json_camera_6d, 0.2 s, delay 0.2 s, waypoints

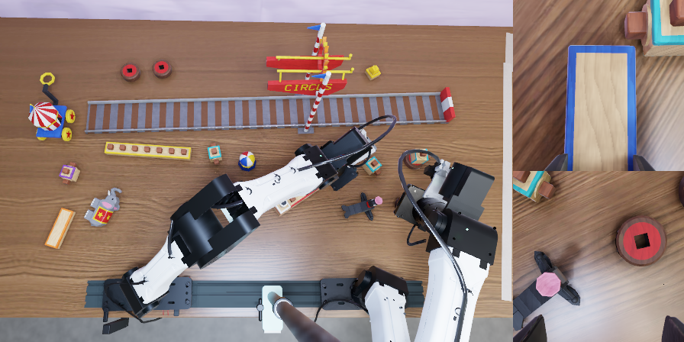R 337 67 764, 14 -12 98, 91 41 -8, 48. L 211 -15 900, 41 -4 91, 56 80 -22, 31. Camera 912, 2 -28 -96
{"right": {"position": [0.337, 0.067, 0.764], "rotation": [0.394, -0.905, -0.162, 0.908, 0.410, -0.082], "gripper": 0.048}, "left": {"position": [0.211, -0.015, 0.900], "rotation": [0.716, -0.604, -0.351, 0.564, 0.796, -0.220], "gripper": 0.031}}

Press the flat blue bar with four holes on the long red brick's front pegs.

{"right": {"position": [0.336, 0.066, 0.764], "rotation": [0.390, -0.907, -0.161, 0.911, 0.405, -0.079], "gripper": 0.047}, "left": {"position": [0.208, -0.012, 0.905], "rotation": [0.699, -0.602, -0.386, 0.564, 0.796, -0.221], "gripper": 0.000}}
